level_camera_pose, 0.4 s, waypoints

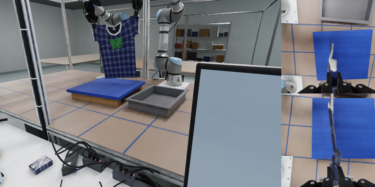R -368 -103 1381, 19 98 -7, -38 1 -93, 12. L -31 -172 1235, -14 99 7, -42 0 -91, 12. Camera 411, 0 31 95, 100 0 0
R408474595519598493462501407012 L492457559486599507458500409012

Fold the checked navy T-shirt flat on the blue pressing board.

R407469597510599496462500408000 L494458560485599507459500409000
